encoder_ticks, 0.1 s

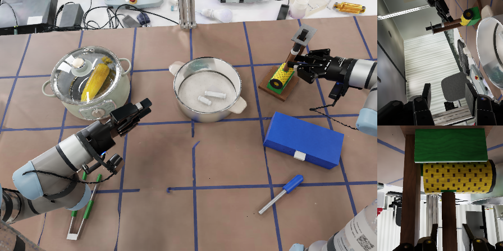R joints 59 -58 113 -161 -23 -253, 689 -342 145, 57 74 -36, -79 61 0, 32. L joints -75 -114 -143 63 24 117, 476 112 260, 63 -77 -10, 12 22 -97, 45. Camera 174 -15 800, 41 3 -91, -2 -100 -5
2719,1389,3336,211,1789,-833,32,1199,752,419,2767,2318,3377,45

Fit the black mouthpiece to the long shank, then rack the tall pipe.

2697,1359,3350,278,1794,-890,32,1199,752,419,2767,2318,3377,44
